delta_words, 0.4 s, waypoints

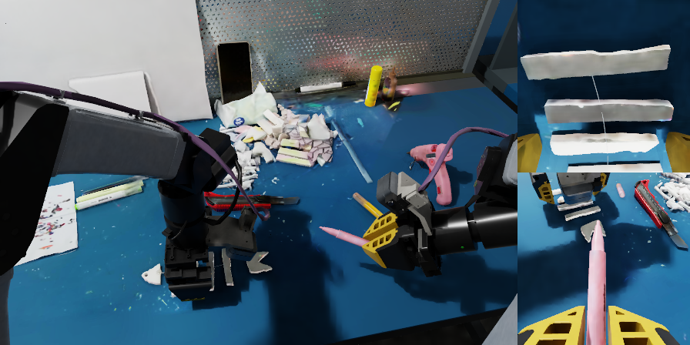R 159 481 362, -82 53 22, 27 1 96, 10. L -103 566 379, 0 100 0, 11 0 -99, 79. Camera 579, 0 69 73, 100 0 0

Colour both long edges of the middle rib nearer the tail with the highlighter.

R right 0 tipaway 0 close 10 L right 8 up 17 away 4 tipaway 2 tipright 1 open 1
